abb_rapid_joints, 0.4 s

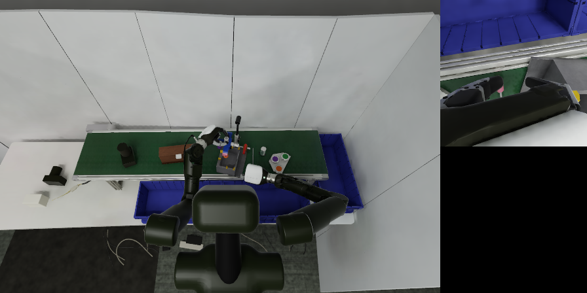R joints -27 -51 64 -9 -82 -6 -12, 358 -126 68, 43 10 -90, 9 98 15, 30, tips -5 122 171, -8 171 177, -15 118 112, -34 121 109, -54 124 107. L joints -30 -6 4 -1 53 20 -51, 498 -9 208, -10 -84 -54, 99 -15 5, 23, tips 5 132 166, 8 175 170, 20 125 109, 38 127 108, 58 129 106. Camera -161 9 1270, 51 2 -86, -1 -100 -2
T_ROB_R: MoveAbsJ [-27.2,-50.7,64.2,-9.2,-82.2,-5.7,-11.9], vmax, fine, tool0;
T_ROB_R: g_MoveTo 29.7;
T_ROB_R: Set_thumb [-5.5,122.3,171.5];
T_ROB_R: Set_index [-7.7,170.9,176.8];
T_ROB_R: Set_middle [-14.9,118.4,111.5];
T_ROB_R: Set_ring [-34.2,120.8,109.1];
T_ROB_R: Set_little [-54.0,123.7,107.4];
T_ROB_L: MoveAbsJ [-30.3,-5.9,3.8,-1.5,52.7,19.8,-50.8], vmax, fine, tool0;
T_ROB_L: g_MoveTo 22.7;
T_ROB_L: Set_thumb [5.4,131.6,165.8];
T_ROB_L: Set_index [7.7,174.6,170.5];
T_ROB_L: Set_middle [19.5,124.9,108.6];
T_ROB_L: Set_ring [38.2,126.6,108.4];
T_ROB_L: Set_little [57.7,129.1,105.7];

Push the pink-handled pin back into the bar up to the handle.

T_ROB_R: g_MoveTo 34.0;
T_ROB_R: Set_thumb [-5.4,122.4,171.4];
T_ROB_R: Set_index [-7.7,170.8,176.8];
T_ROB_R: Set_little [-53.9,123.7,107.3];
T_ROB_L: MoveAbsJ [-28.1,-8.9,3.4,-3.4,55.4,20.3,-54.8], vmax, fine, tool0;
T_ROB_L: g_MoveTo 0.0;
T_ROB_L: Set_thumb [5.5,131.4,165.9];
T_ROB_L: Set_index [7.7,174.4,170.4];
